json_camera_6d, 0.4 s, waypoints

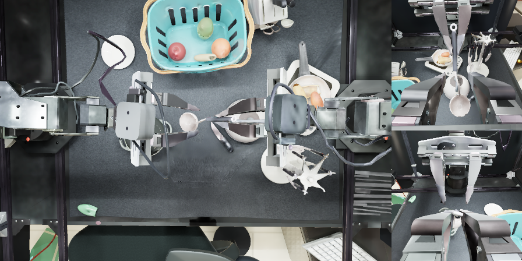R 45 -19 467, -91 -2 42, 0 -100 -3, 7. L -6 -19 483, 90 2 44, -4 100 5, 32. Camera 803, -3 5 -100
{"right": {"position": [0.045, -0.019, 0.467], "rotation": [-0.422, 0.030, -0.906, 0.003, -0.999, -0.035], "gripper": 0.007}, "left": {"position": [-0.006, -0.019, 0.483], "rotation": [0.438, 0.061, -0.897, -0.041, 0.998, 0.048], "gripper": 0.032}}

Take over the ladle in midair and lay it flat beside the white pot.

{"right": {"position": [0.044, -0.021, 0.467], "rotation": [-0.416, 0.030, -0.909, 0.006, -0.999, -0.036], "gripper": 0.000}, "left": {"position": [-0.006, -0.019, 0.483], "rotation": [0.439, 0.060, -0.896, -0.040, 0.998, 0.047], "gripper": 0.032}}
